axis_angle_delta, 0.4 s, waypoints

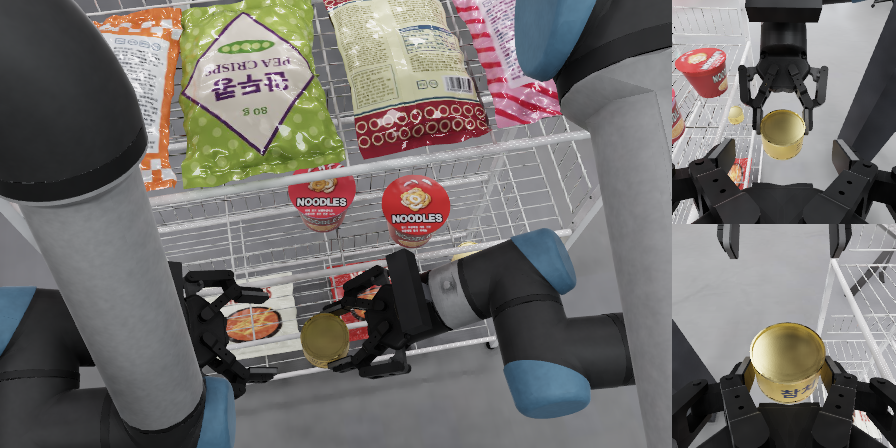R 372 59 -221, 0 83 -56, 100 0 0, 58. L 371 143 -153, -1 -84 -54, -100 1 0, 85. Camera 129 101 594, 44 -8 -89, -17 -99 0

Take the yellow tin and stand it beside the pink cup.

right position: -0.1 0.0 0.0; gripper: 1.8
left position: 0.3 -6.6 -4.5; rotation: 0.63 0.01 -0.78 0.1; gripper: 8.5
